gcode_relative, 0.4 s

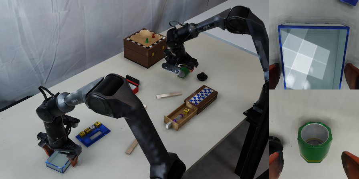R 385 -250 61, 8 -49 -87, 99 12 2, 76. L 366 414 16, -1 -1 -100, -94 -35 1, 88. Camera -301 715 870, 56 -54 -63, -70 -72 0

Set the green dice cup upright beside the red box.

T1 G91 G1 X0.3 Y-5.9 Z-12.2 A0.1 B0.8 C0.3 S75.5
T2 G91 G1 X0.0 Y0.0 Z0.0 A0.0 B0.0 C0.0 S88.5
